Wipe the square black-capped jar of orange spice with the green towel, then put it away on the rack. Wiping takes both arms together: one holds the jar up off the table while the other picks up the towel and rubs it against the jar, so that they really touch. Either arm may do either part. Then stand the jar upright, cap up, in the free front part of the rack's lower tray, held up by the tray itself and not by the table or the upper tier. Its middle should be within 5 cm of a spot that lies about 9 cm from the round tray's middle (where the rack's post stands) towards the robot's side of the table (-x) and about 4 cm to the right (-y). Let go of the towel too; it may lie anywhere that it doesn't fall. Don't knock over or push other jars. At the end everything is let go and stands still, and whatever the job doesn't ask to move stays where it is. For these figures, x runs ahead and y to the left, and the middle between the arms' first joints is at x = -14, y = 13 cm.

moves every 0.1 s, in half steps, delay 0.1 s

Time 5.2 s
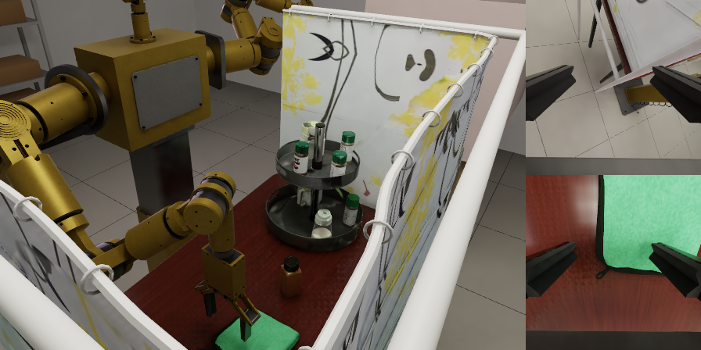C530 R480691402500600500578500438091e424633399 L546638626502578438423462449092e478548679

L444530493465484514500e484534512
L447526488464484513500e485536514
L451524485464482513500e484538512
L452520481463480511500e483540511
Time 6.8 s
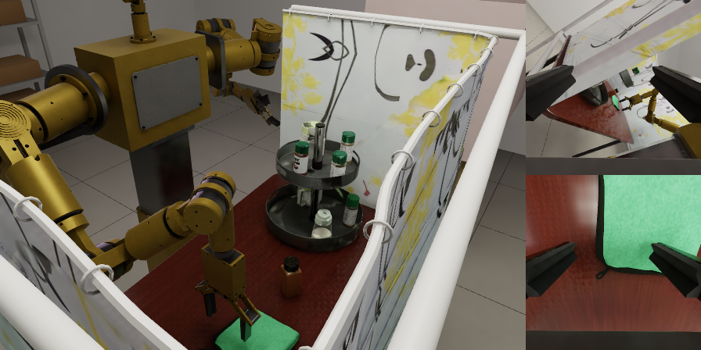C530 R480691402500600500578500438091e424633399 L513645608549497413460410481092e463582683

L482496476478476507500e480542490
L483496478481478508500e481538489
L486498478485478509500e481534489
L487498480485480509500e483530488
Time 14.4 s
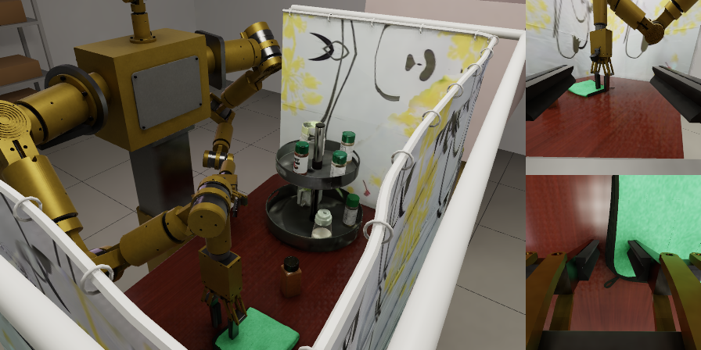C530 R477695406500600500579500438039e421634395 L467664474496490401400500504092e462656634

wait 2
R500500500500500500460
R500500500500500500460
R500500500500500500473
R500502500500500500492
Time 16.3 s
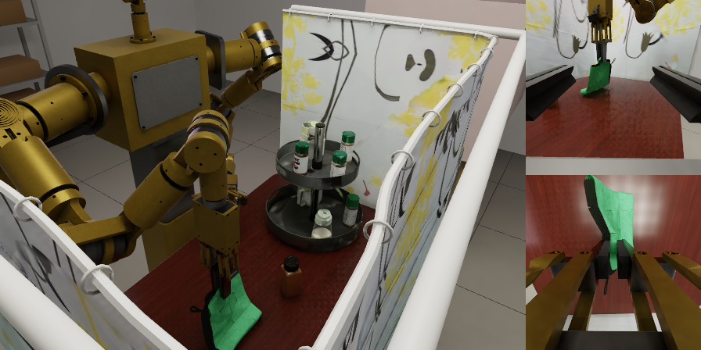C530 R477661405500600500578500438009e431613390 L467664474496490401400500504092e462656634

R507480499e501478492
Re495492491
R499498496
hold
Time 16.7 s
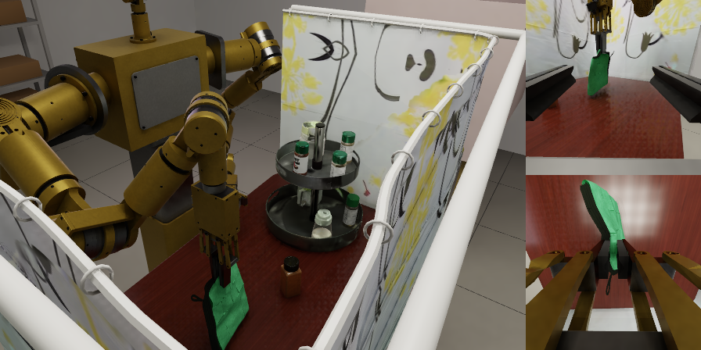C530 R477656406500600500579500438009e433608390 L467664474496490401400500504092e462656634

hold
R505498514499494498492e502496503
R515496552499480496492e510490513
R518492598499464493492e518480524
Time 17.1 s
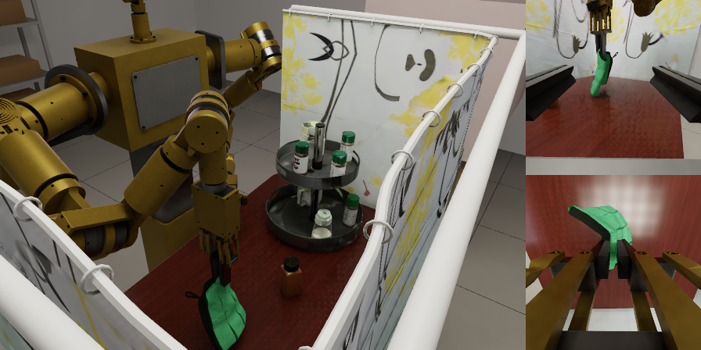C530 R478655409501600500581499441009e434607391 L467664474496490401400500504092e462656634

R508492633499452493492e524472534
R484496649498446497492e528466539
R458504644497446500492e526462540
R441508622496452505492e523464536
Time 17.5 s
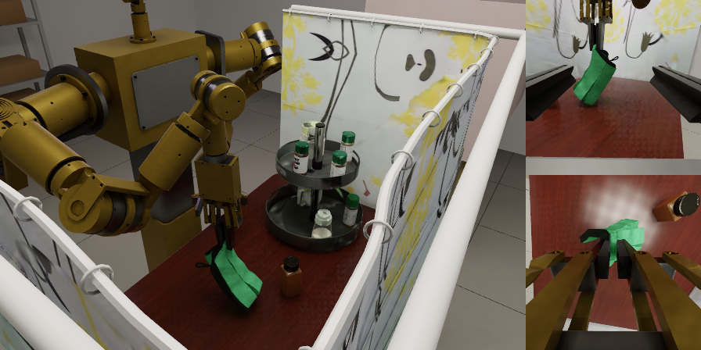C530 R477655437504600501596497473009e438602397 L467664474496490401400500504092e462656634

R438512586496464508492e518470529
R456508547496478505492e509480518
R482502516498492501492e503492508
hold
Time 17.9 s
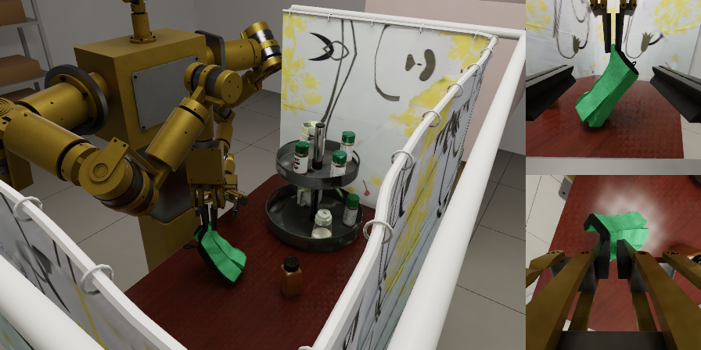C530 R466657453500600500600500495009e441596402 L467664474496490401400500504092e462656634

hold
hold
hold
R505500532e511498527
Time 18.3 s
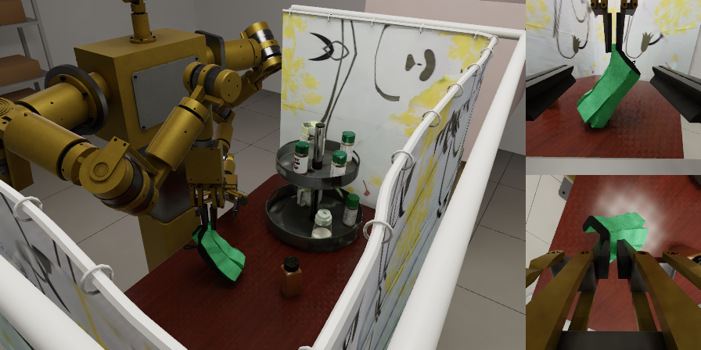C530 R466657454500600500600500495009e442596404 L467664474496490401400500504092e462656634

R511500605e530492591
R504500659e537486636
R494498636e525486617
R492498565e509492557
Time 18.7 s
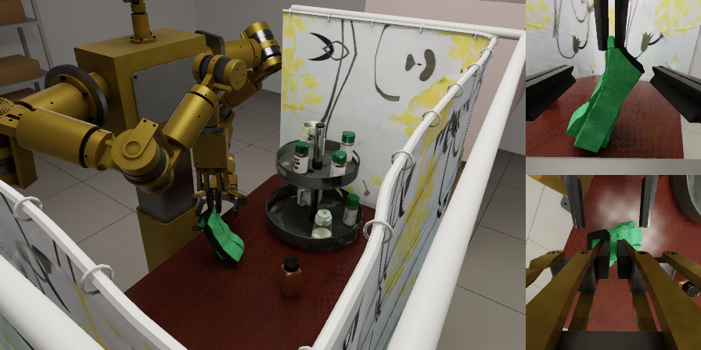C530 R467657475500600501600500495009e446595419 L467664474496490401400500504092e462656634

R497498515
hold
hold
hold
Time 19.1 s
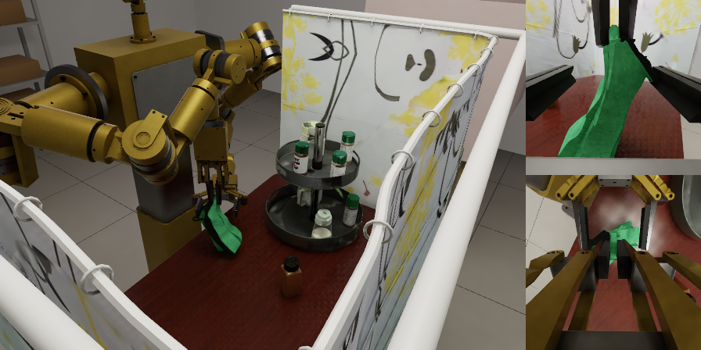C530 R467656481500600501600500496009e448594425 L467664474496490401400500504092e462656634

hold
L500500500500500500460
L502500499500500500460
L500500500500500500460
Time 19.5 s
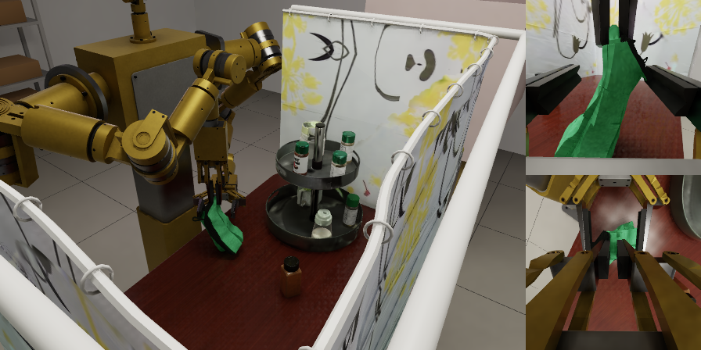C530 R467656481500600501600500496009e448594425 L467664474496490401400500504072e462656634

L500500500500500500460
L500500500500500500460
L500500500500500500467
L500500500500500500468
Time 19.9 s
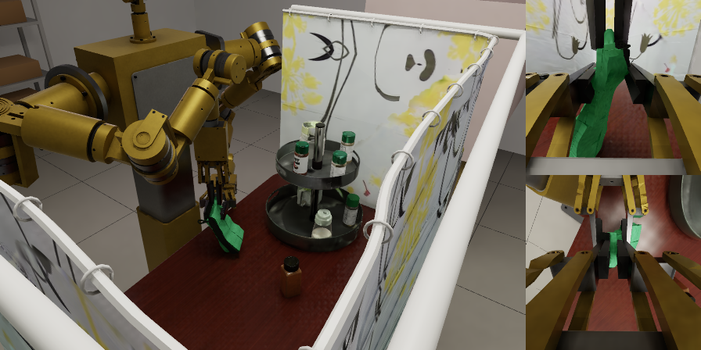C530 R468657481500600501600500496009e448594425 L467663474496489401400500504033e462656634

L500500500500500500468
hold
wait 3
R500498500500500500540
R501496502500500500540
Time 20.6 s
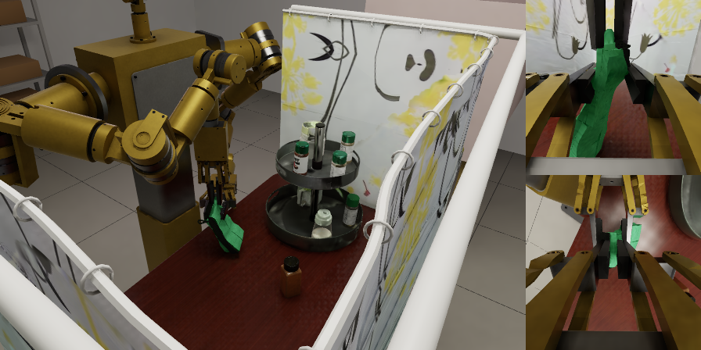C530 R468656481500600501600500496012e448594425 L467663474496489401400500504033e462656634

R501490502500500500540
R500484500500500500540
R500474500500500500540e502462493
R500466500500500500530e502452493
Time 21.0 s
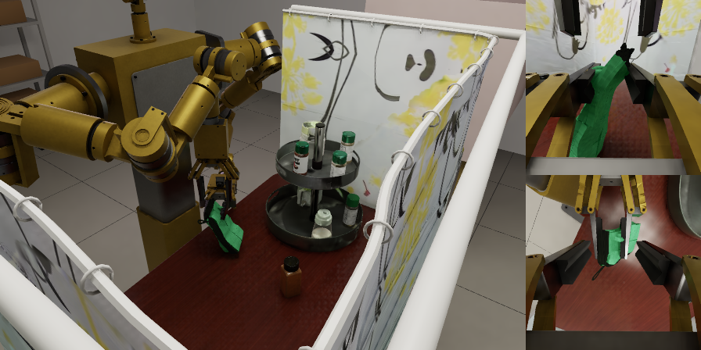C530 R467654481500600501600500496069e448592425 L467663474496489401400500504033e462656634

R505462494499500498514
R503464498
R501478502
R501494502
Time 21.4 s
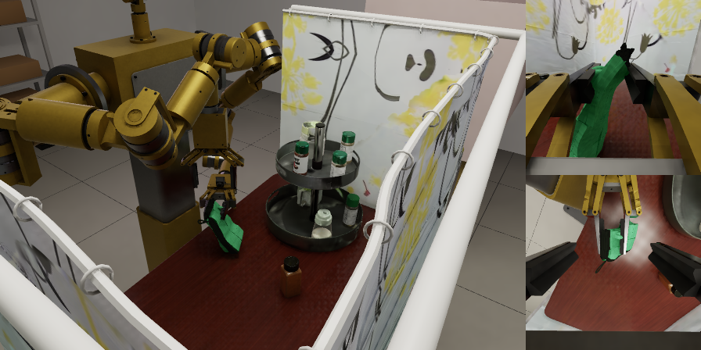C530 R468647480500600501600500495090e448585425 L467663474496489401400500504033e462656634

hold
hold
R501500504504498499500e499506496
R504500518517496499500e498528478
R508498529534498501500e492556458
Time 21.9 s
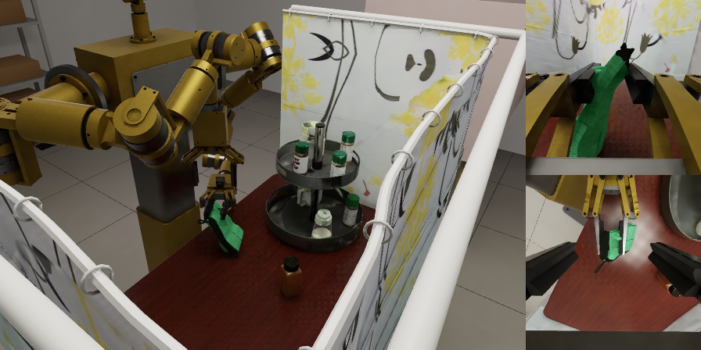C530 R468646481501600504600499497090e448586423 L467663474496489401400500504033e462656634

R516496531547500499500e483584439
R531492517553504494500e471606427
R545490493554510488500e455618419
R556494461549518482500e436622415
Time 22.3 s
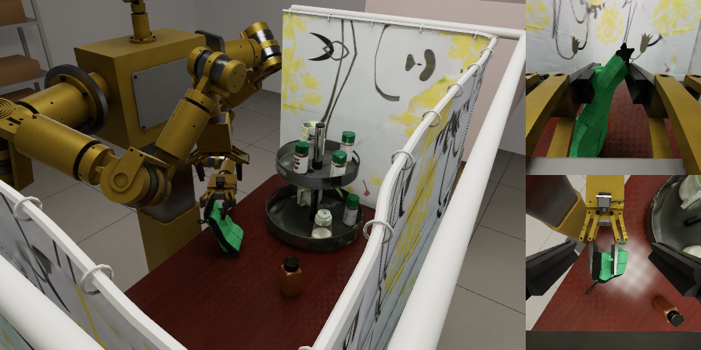C530 R473644487505592538600496496090e443603411 L467663474496489401400500504033e462656634

R559504429541526478500e422620419
R555514401530530477500e411608425
R542524388516528478500e410590436
R528528392506526482500e417568448
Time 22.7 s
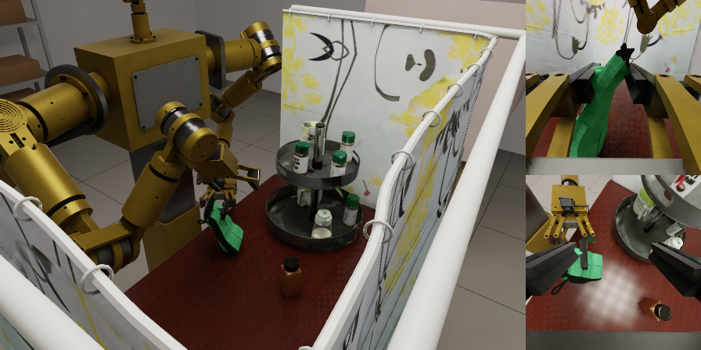C530 R486643472530576558595480477090e428625396 L467663474496489401400500504033e462656634

R515526412502520486500e432548462
R506520442498512491500e457528478
R500512477e483510491
R499504496
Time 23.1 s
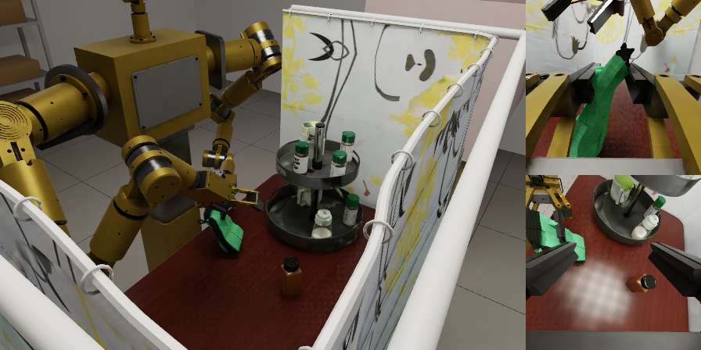C530 R489646457543572555590472466090e416635389 L467663474496489401400500504033e462656634

hold
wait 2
R504500505503500500500e498506504
R514498512512504499500e491524517
R528500519522510496500e476550534
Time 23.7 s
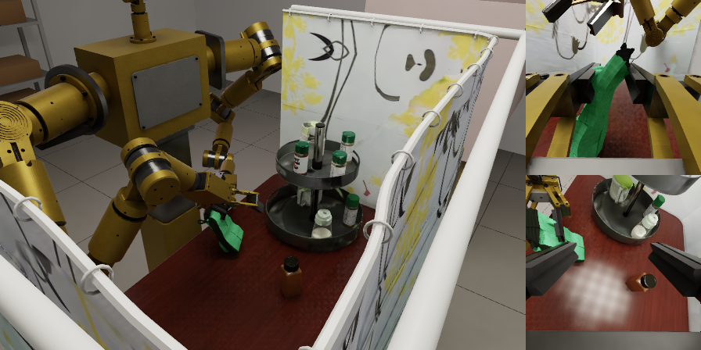C530 R490646457544570556589472464090e415637389 L467663474496489401400500504033e462656634

R536506520531516494500e461570551
R540514509536522495500e446584565
R543528487539530498500e435586576
R539546462537536499500e421584584
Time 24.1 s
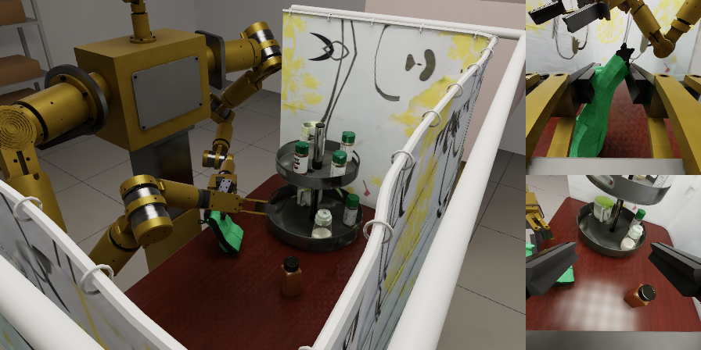C530 R499647458556554563581478446090e406650400 L467663474496489401400500504033e462656634

R528566438534542501500e411576587
R511586420528544506500e408562584
R495598412521542511500e413546578
R482596418516538511500e423532567
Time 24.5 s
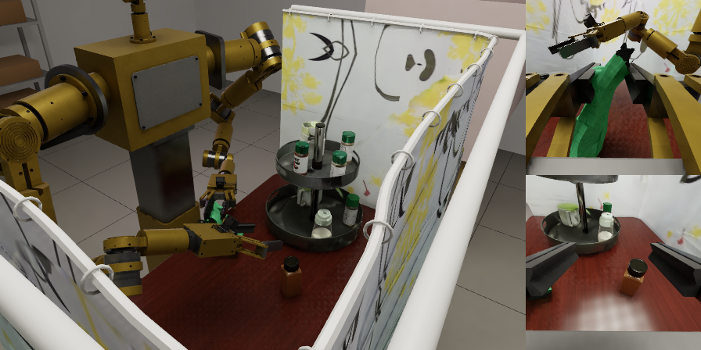C530 R505660443574541553560492421090e390664416 L467663474496489401400500504033e462656634

R476580433509528508500e439522552
R479552460506516508500e463510531
R490522487502506503500e486504511
R497506500
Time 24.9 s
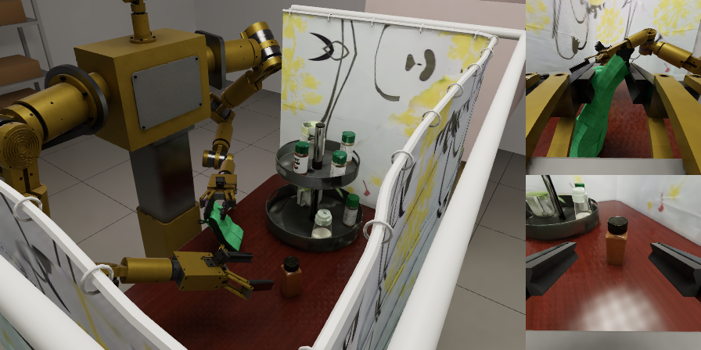C530 R502673431581542541546500411090e379669426 L467663474496489401400500504032e462656634

hold
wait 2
R524510504503506500500e508500519
R569534520503514500500e527498560
R596546545500516500500e537492590
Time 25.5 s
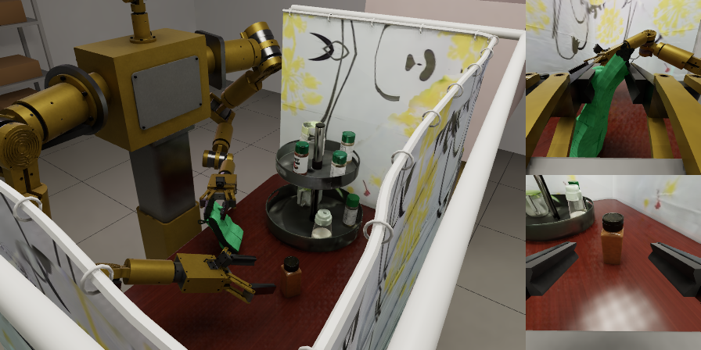C530 R506677431582543538542500409090e379669429 L467663474496489401400500504032e462656634

R576530552502512499500e532490577
R533508533e515494536
R507500512
hold
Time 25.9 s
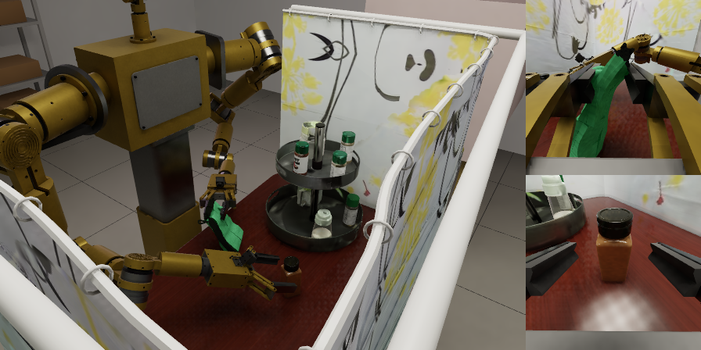C530 R518682438585542532535501406090e384667441 L467663474496489401400500504032e462656634

hold
hold
R500500500500500500460
R500500500500500500460
R500500500500500500460
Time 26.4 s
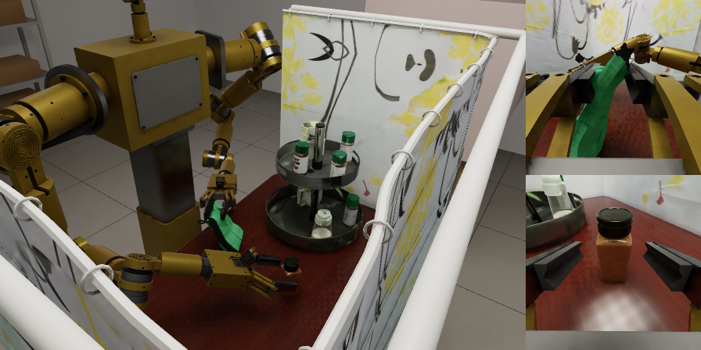C530 R518683438585542532535501406070e384667441 L467663474496489401400500504032e462656634

R500500500500500500460
R500500500500500500460
R500500500500500500460
R500500500500500500460
